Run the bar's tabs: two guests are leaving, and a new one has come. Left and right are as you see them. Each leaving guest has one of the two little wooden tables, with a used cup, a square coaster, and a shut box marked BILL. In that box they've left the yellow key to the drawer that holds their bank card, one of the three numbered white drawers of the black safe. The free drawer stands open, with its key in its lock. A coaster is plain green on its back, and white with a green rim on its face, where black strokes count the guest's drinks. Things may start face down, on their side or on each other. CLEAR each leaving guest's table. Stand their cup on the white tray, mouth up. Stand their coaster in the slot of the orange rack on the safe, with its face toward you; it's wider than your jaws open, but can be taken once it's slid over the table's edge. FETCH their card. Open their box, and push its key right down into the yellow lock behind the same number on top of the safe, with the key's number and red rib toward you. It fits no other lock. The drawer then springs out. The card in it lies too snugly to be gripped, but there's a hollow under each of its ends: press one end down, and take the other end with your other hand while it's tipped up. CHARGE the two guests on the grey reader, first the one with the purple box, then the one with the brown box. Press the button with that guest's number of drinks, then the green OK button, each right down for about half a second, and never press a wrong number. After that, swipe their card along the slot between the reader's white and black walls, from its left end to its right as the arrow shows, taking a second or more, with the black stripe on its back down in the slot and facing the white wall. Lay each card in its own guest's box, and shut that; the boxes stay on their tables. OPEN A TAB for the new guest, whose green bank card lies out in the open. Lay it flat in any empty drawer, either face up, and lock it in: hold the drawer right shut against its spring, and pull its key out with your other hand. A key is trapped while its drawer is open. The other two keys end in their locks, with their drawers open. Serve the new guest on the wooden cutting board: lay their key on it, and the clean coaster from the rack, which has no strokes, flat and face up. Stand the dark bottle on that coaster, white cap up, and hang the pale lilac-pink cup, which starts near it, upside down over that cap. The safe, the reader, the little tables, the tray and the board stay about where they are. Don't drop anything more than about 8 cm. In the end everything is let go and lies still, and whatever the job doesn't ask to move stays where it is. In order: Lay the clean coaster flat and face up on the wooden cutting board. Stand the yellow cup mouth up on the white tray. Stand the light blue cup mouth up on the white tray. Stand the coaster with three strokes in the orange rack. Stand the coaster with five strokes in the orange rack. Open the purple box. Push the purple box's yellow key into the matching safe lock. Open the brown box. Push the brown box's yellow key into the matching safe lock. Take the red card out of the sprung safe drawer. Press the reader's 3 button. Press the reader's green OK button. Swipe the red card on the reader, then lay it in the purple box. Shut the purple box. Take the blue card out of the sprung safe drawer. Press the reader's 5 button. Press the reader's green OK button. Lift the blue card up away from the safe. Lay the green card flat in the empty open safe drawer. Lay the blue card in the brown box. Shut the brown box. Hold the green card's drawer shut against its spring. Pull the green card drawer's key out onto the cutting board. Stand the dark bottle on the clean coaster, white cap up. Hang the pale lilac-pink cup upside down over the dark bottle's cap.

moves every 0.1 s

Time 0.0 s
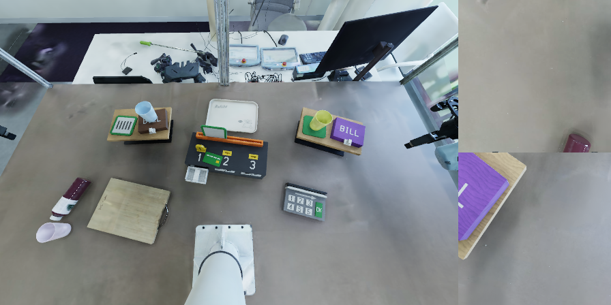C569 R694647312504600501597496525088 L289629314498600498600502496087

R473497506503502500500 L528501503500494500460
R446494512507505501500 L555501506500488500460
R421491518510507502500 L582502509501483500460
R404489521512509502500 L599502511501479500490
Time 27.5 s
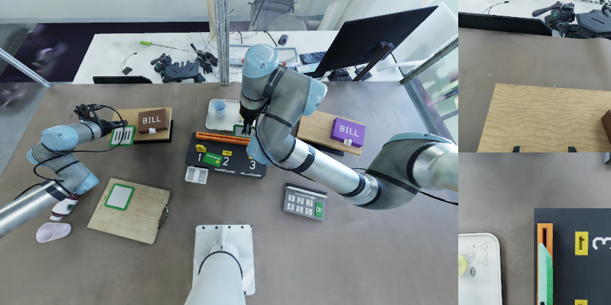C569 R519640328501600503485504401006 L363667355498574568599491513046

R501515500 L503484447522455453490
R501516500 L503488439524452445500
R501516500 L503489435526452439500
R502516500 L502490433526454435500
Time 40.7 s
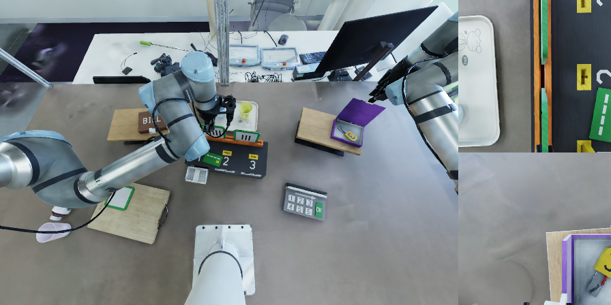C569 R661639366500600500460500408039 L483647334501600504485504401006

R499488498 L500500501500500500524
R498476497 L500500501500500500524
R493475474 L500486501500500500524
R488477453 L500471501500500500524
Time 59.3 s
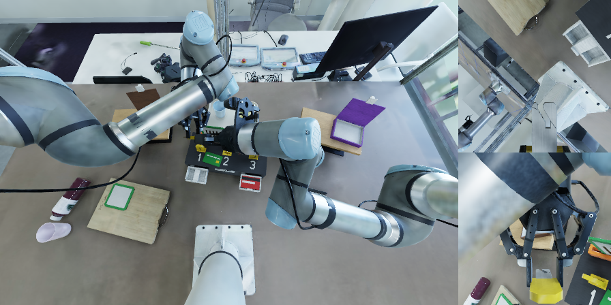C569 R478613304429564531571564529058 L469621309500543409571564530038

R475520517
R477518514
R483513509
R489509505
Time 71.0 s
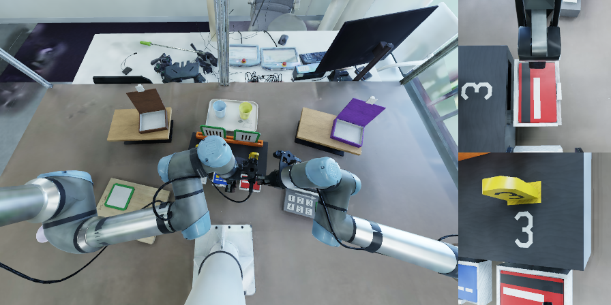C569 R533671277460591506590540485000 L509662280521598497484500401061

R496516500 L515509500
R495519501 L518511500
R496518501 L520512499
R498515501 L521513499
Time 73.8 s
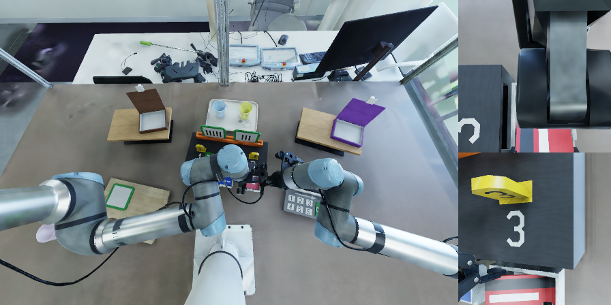C569 R536670276460592506590540485000 L519675280521598497484500401054

R557452479501500501500 L485482502
R569453473501500502500 L480479503
R578466466502502504500 L477469501
R583478460502503507500 L475461499
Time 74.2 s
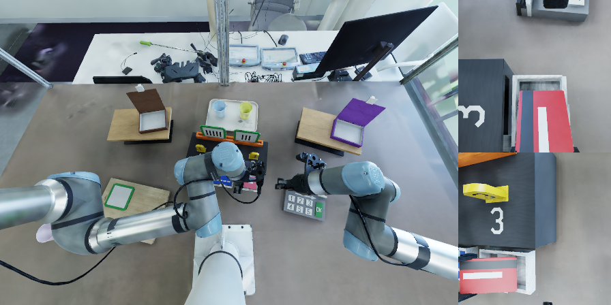C569 R552660270459591507590541485000 L516669280521598497484500401054

R586491456502505509500 L475452496
R587500452502505510500 L474447493
R589506450502506511500 L478453494
R590509449502506511500 L481461494
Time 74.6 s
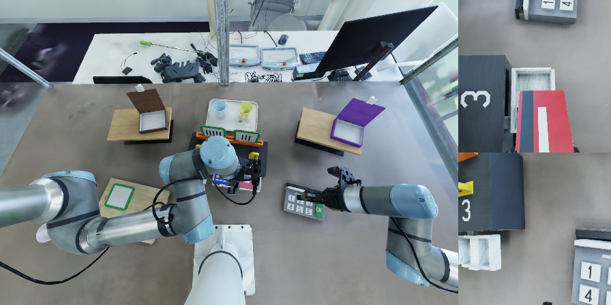C569 R570660261454588510586547483000 L511659278521598497484500401054

R586514450502506511500 L487473497
R582517451502506511500 L491484498
R562526455502505508500 L494491500
R544535459501503506500 L496496501
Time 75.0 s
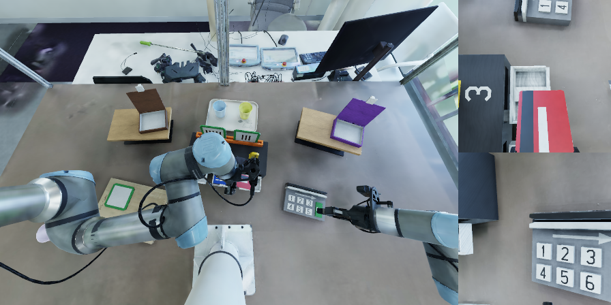C569 R590665248447584514581555480000 L508653277521598497484500401054

R527534468501502504500 L497498501
R515532475 L498499501
R507522484 L498500501
R503514490
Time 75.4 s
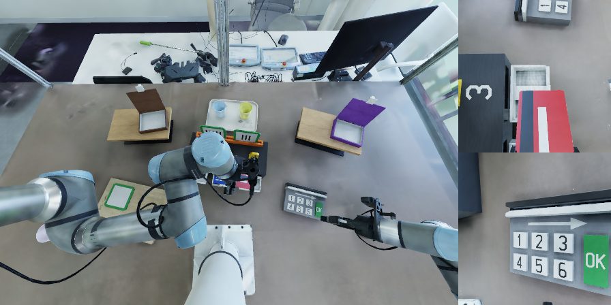C569 R597673240445582516579557479000 L508652277521598497484500401054

R500507495
R499503498
hold
R498499500
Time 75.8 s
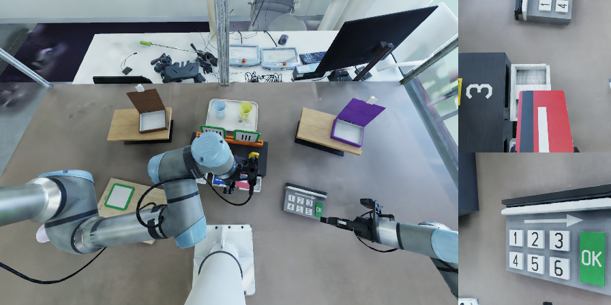C569 R597675239445582516579558479000 L507653278521598497484500401054

R498499500
R498499500
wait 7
R500509512
R498518524
R497527536
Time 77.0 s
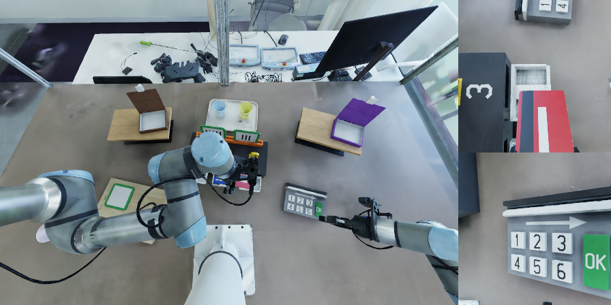C569 R596676241444581516579558479000 L507653278521598497484500401054

R496532544
R496534547
R496535548
R497532537
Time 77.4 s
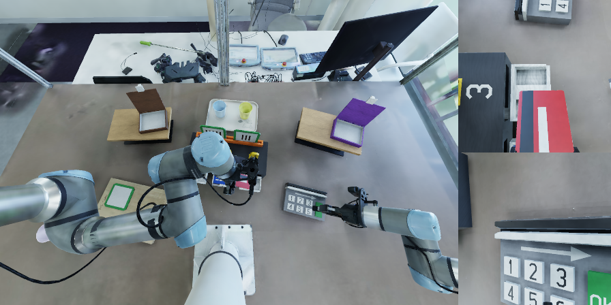C569 R595684252444582516579558479000 L507653278521598497484500401054

R498529525
R499524515
R500520507
R500515504
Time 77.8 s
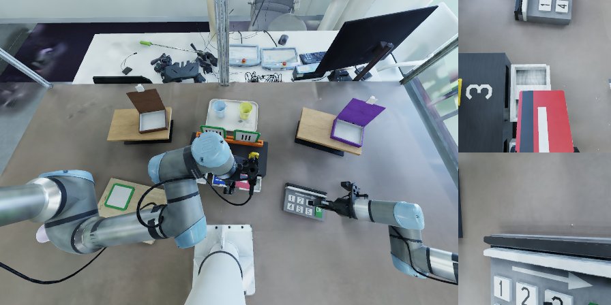C569 R594690257444582516579558479000 L507653278521598497484500401054

R500512502
R500508501
R501506500
R501504500
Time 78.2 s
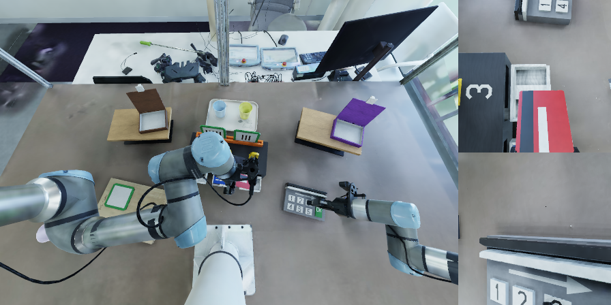C569 R594692257444581516578558479000 L507653278521598497484500401054

R502504500
R502504500
R502503500
R502503500
R502503500
R502494500
R502485500
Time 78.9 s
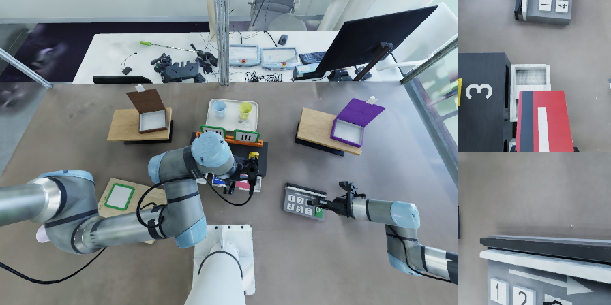C569 R594691257444581516578558479000 L507653278521598497484500401054

R512484491
R523484483
R531490476
R536495472
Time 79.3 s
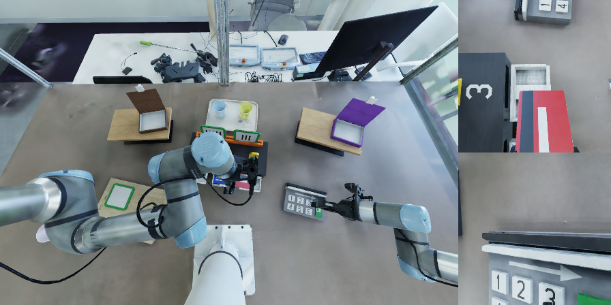C569 R598688254444582516579558479000 L507653278521598497484500401054

R529503478
R521509484
R514512491
R508513495
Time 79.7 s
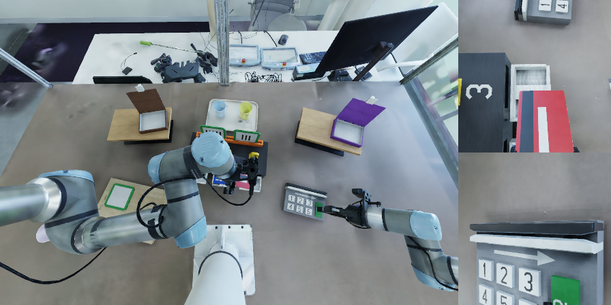C569 R603689249444582516579558479000 L507653278521598497484500401054

R505512498
R502511499
R501508499
R501506499
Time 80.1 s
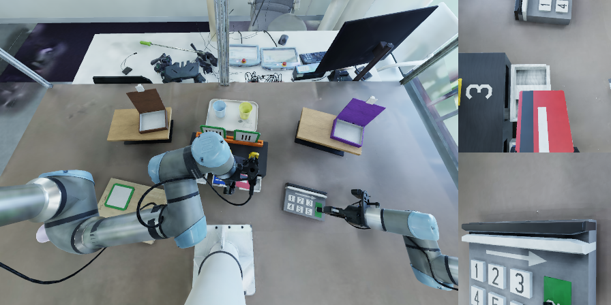C569 R604691249444581516579558479000 L507653278521598497484500401054

R501504499
R501503499
R501503499
R501503499
R501502499
R501502499
R501485499 L511491510497482493490
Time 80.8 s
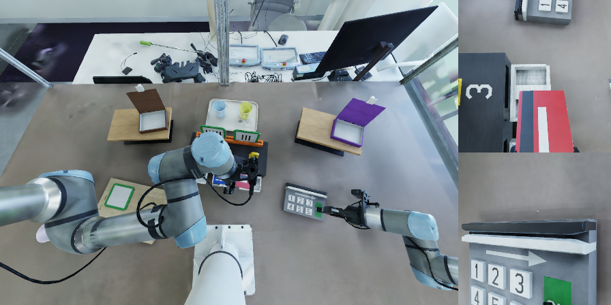C569 R604692249444581516578558479000 L507653278521598497484500401054

R501468499 L523481520494464486490
R494451507499501500500 L533472530489448479490
R488440514 L539468538484437475490
R473435529497503502526 L542464541478433472490
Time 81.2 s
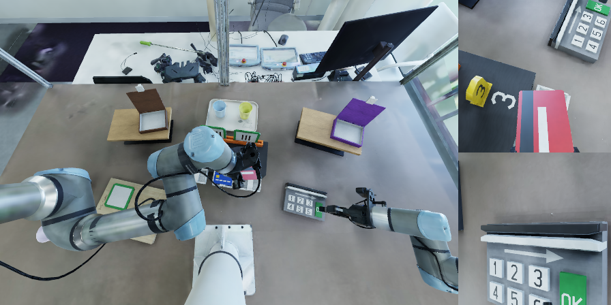C569 R602682251444581516578558478000 L515647283536593501521492403054

R460433541497504503526 L543463543474432469490
R450432551496505504526 L543462543469434468490
R443431558496506504526 L543462543466436466490
R440430561495507505512 L541463541463441466490
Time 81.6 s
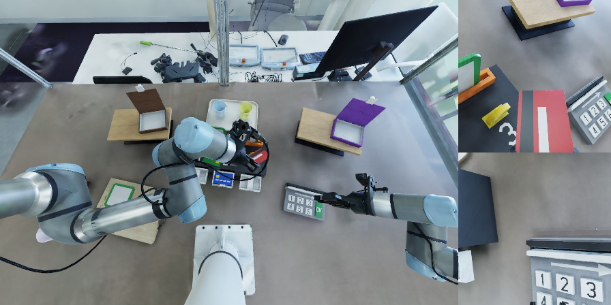C569 R591666262442580515576560473027 L526638293558581507563461433054

R438429563495507505500 L540464540462446467490
R438429563495507505500 L533469533468457472490
R438429563495506505500 L526476526473467477490
R438429563495506505500 L517484518482479485490
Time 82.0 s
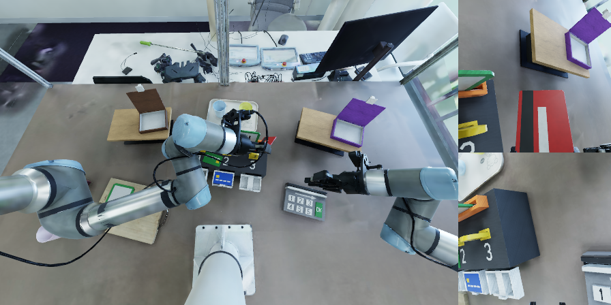C569 R576650277440578515571561467026 L534630301573568511568431474054

R438430563495506505500 L510491511489488491490
R437430563495506505500 L505495507494493495490
R437430563495507506500 L502498504497497498490
R440432560495506505500 L501499503
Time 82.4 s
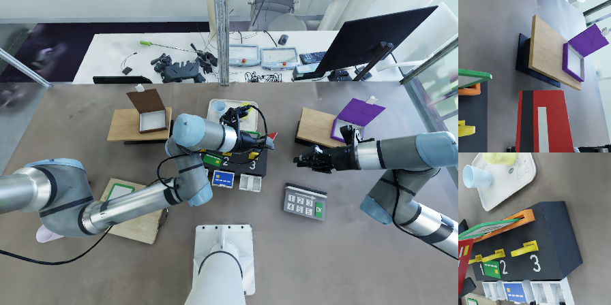C569 R561633292437576515567563460026 L536629303576564512565426484054

R442435557495506505500 L500499502
R453447547496505504500
R463459537496504503500
R476473525498503502500
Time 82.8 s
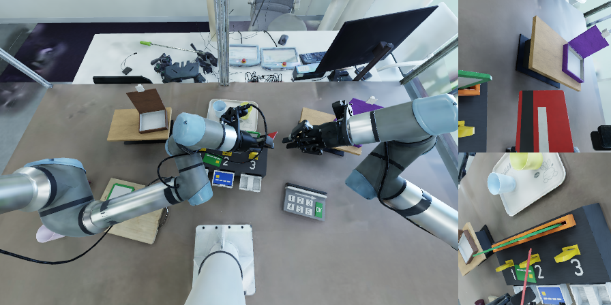C569 R549620304435574515563564456026 L536628303576564512565426485054

R486484515
R493492508
R497497504
R499500502
